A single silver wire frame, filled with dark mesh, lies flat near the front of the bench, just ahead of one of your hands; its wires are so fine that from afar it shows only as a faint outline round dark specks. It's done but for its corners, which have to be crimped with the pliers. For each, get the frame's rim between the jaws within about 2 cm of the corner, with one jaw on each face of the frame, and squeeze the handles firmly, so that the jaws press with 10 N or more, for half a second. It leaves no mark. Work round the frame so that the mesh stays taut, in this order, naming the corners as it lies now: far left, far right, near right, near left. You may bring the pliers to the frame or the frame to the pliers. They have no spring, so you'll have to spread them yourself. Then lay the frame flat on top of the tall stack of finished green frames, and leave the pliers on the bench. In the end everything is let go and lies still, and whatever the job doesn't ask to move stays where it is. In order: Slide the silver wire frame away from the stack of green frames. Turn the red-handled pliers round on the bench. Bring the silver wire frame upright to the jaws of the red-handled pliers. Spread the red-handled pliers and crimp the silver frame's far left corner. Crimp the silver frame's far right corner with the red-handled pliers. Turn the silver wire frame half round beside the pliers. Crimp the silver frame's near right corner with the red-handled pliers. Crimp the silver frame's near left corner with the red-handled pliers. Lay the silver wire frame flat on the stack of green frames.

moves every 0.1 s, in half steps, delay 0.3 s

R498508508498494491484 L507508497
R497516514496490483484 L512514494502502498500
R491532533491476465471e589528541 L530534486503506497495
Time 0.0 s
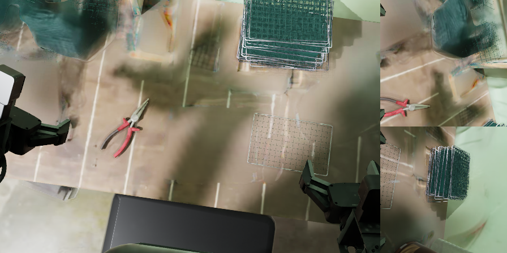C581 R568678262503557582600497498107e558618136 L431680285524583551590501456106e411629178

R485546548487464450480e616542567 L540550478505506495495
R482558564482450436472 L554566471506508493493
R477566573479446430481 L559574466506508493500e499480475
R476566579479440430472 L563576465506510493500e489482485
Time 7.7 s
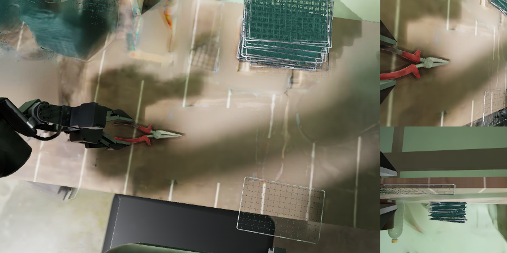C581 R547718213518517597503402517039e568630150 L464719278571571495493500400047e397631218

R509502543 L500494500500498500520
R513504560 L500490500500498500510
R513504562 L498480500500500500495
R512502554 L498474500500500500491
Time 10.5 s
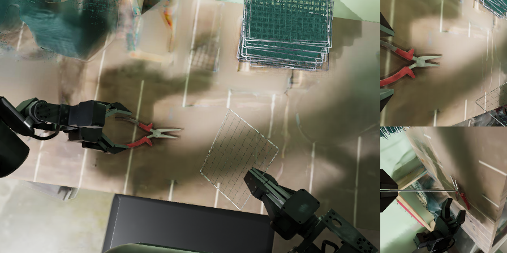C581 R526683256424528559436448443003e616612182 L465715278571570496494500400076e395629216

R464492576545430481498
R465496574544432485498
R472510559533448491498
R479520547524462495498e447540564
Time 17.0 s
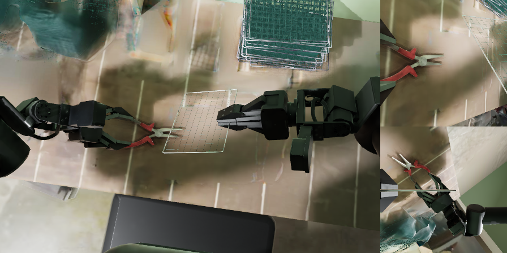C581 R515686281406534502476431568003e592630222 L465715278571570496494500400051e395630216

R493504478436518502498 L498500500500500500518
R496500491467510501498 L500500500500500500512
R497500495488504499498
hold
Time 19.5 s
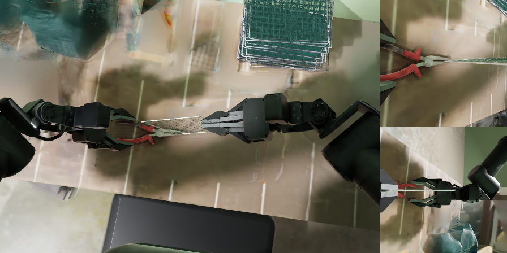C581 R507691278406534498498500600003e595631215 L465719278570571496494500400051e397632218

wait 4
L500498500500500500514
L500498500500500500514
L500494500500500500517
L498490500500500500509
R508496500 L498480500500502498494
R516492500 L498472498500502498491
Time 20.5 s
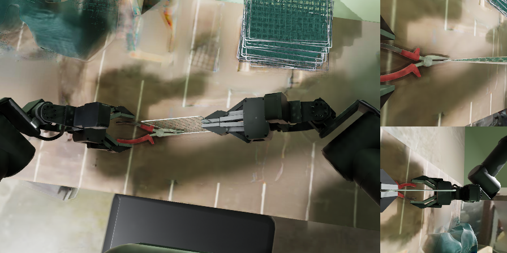C581 R507691279406534498498500600003e595631215 L465719278570571496494500400062e397631217

R536486502 L500480500502500500471
R549482501 L500492500500500500476
R543484501498500498498 L500498500500500500463
R529488500499500494498 L500500500500500500475
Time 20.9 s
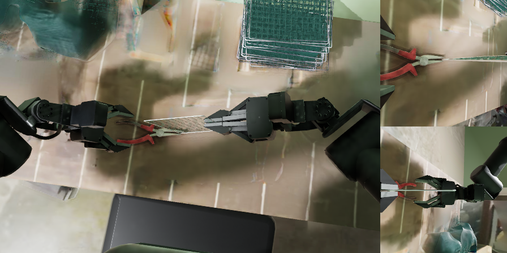C581 R509690279406534498498500600003e596630215 L465715278571570495493500400057e395630217

R513488499501498488498 L498508502500500500476
R506486501500500482498 L496516501500500500487
R500480500501500478498 L498520500500500500493
R498480498501498476498 L500520500
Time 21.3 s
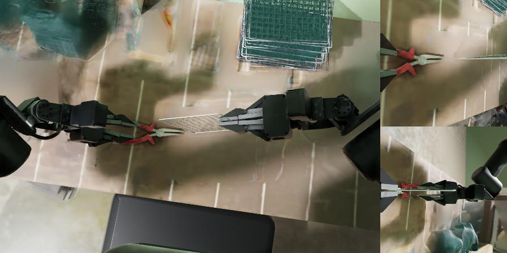C581 R516687279407537498498501600003e601627213 L465715278571570495493500400017e395630217

R498478498502498474498 L500512500500498500516
R500478500502498474498 L502504500500498500517
R500478500501498476498 L502502498500500500529
R500480500501500476498 L502500500500500500520
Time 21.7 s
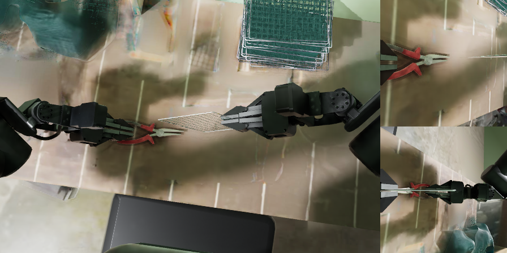C581 R517684279415552498498501600003e607622213 L464718278571571495493500400007e396631217

R498484498502500480498 L502498500500500500515
R498486500501498486498 L502494500500500500506
R500494498500498492498 L502468500
R498496500 L498444500500498500500
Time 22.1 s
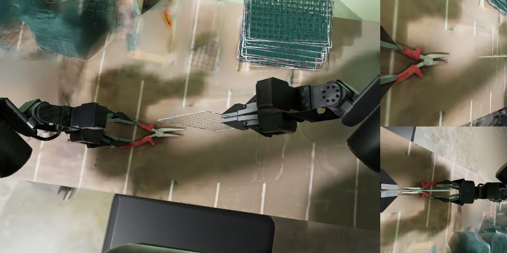C581 R517681279425567498498501600003e609618216 L464718278571571495493500400037e396631217

L498408502500496500500
L498384498500494500500
L509368498502496500494
L517368496502496500494
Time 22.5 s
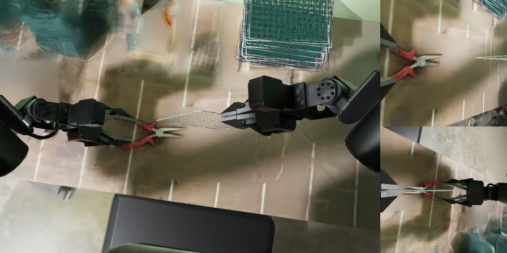C581 R517679279429570498498500600003e610617217 L465710279571571496495500400040e393627215

L550368497502496498493
L577374497
L597398497502498498500
L606422501e544552543
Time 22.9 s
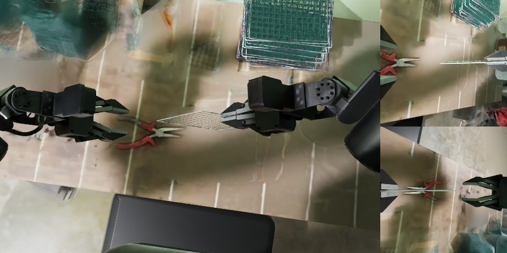C581 R517679279429570498498501600003e610617217 L467685279571571499500499400035e384618213

L599470498e552558541
L586504499
L562530498
L548534498
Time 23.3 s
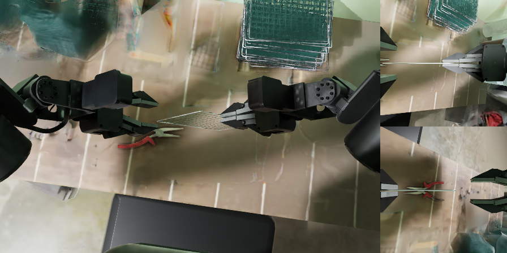C581 R517679279429570498498501600003e610617217 L485668278570571501502500400033e388622217

L527524500500500500482
L513510499500500500482
L504502501500500500472
L502502500500500500481
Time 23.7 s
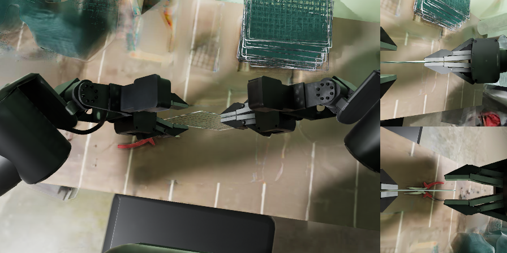C581 R517679279429570498498501600003e610617217 L497673278571571501501500400030e395630222

L500502500500500500491
hold
hold
hold
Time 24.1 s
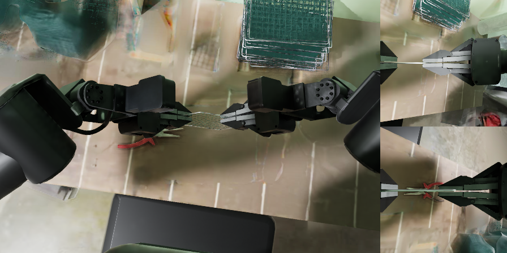C581 R517679279429570497497501600003e610617217 L497674279571571502502501400003e396630222

R502500500500502498518
R502500500500500498518 L500500498
R512488501500500500520
R522480501500500500509
R534468502
R539460499
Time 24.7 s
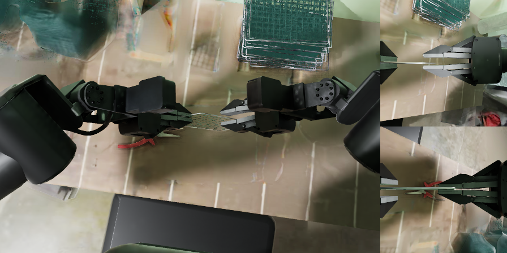C581 R517679279429571498498501600018e610616217 L498674278571570501501500400003e396630222

R531470501514488501500 L500498502512512501497
R516484502524476501500 L500500502524524501497
R507498497541458501500 L498504500543542501497
R505502497555444500500 L498504500557556503497
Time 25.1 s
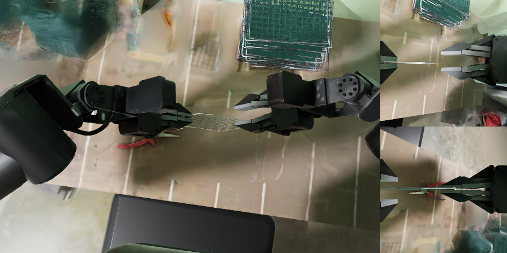C581 R524672280429570499494496600024e614612215 L498673278571570501498504400003e395629223

R503506495564434500500 L494506499567566505497
R502506498570430499500 L494506499571572504497
R502504500571430502500 L494506501571574504497
R503502503571430502500 L495506505573572504497
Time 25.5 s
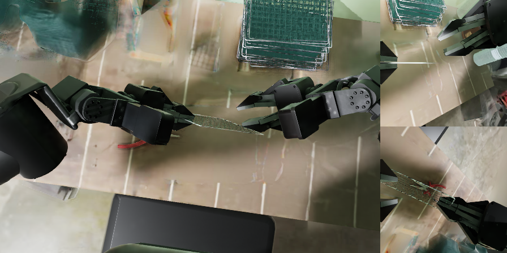C581 R525671279429570498464465586024e615611215 L498673278571570502468535412003e390624228

R503502505571430502500 L496502507573570502497
R501498506571430502500e478510532 L497502505571572502497
R499494506571430502500e481512520 L497500505573572502497
R494490507571430504500 L499498506573572502497
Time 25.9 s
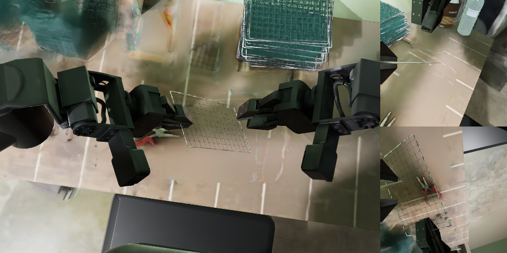C581 R525672278429570498432432529024e612611221 L498673278571570501433568469003e388618236

R493492503567434503500 L500496502573572502497
R494492499549452503500 L502494502543542501497
R497494497551448503500 L502496498541544501497
R497498495536462502500 L500500500531532501497
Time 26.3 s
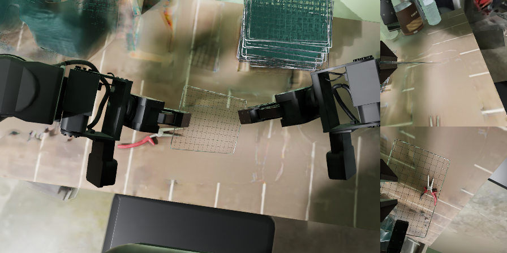C581 R526672280429571499435434461024e610612225 L497674278571571502435564542003e389616243

R494496488543454501500 L500496498541542501497
R497498495563436502500 L500498498563562502497
R494498488566432500500 L499496494565566502497
R495502485557440501500 L502496490557560501497
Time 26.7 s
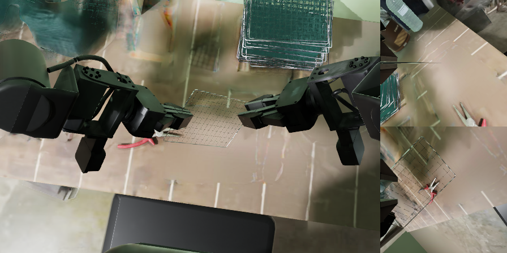C581 R526672280429570499455453424024e613609224 L498674279571571502452546575003e389614246

R492506488539458501500 L500500492539542501497
R490510488522474501500 L500502490522526501497
R475522494510486500500 L499502496510512500497
R462536494
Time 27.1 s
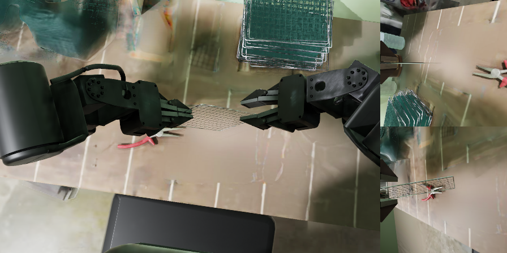C581 R525672280429570499494493400024e616606221 L498673279571570503490506599003e387610247

R459538493
R465536492
R479522495500500502485
R489508493500500502485
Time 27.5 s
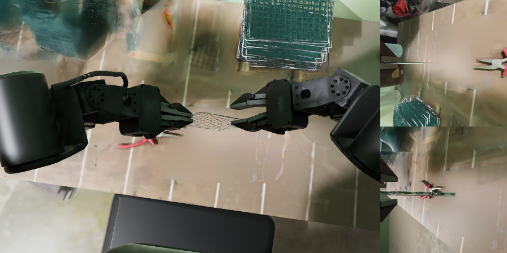C581 R520676280429571498502500400024e614608222 L498674278571570502498500600003e386609247

R497502495500500500480
R497500495500500500488
R498500500500500500495
hold
